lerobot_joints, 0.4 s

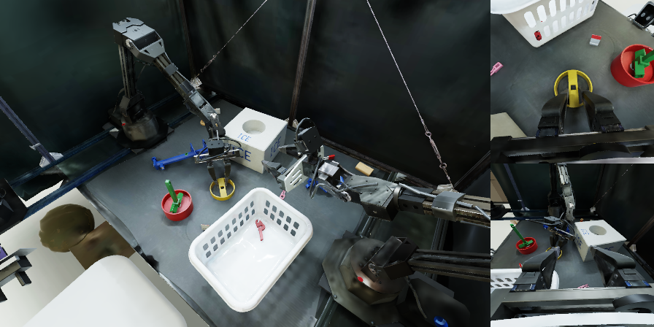R joints -14 -33 69 -13 -23 8, 59 -133 197, 14 96 -24, 99 -13 5, 61. L joints 15 19 30 -73 36 113, -5 17 25, -46 -54 -71, -77 64 1, 20. Camera -345 -354 654, 54 42 -73, 62 -79 0
{"right_j1.pos": -14.3, "right_j2.pos": -33.4, "right_j3.pos": 68.7, "right_j4.pos": -12.9, "right_j5.pos": -22.8, "right_j6.pos": 8.2, "right_grip.pos": 100, "left_j1.pos": 15.3, "left_j2.pos": 18.6, "left_j3.pos": 29.9, "left_j4.pos": -72.9, "left_j5.pos": 36.3, "left_j6.pos": 113.1, "left_grip.pos": 32}

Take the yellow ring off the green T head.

{"right_j1.pos": -14.3, "right_j2.pos": -33.4, "right_j3.pos": 68.7, "right_j4.pos": -12.9, "right_j5.pos": -22.8, "right_j6.pos": 8.2, "right_grip.pos": 100, "left_j1.pos": 15.2, "left_j2.pos": 18.1, "left_j3.pos": 29.5, "left_j4.pos": -72.9, "left_j5.pos": 36.5, "left_j6.pos": 112.7, "left_grip.pos": 50}
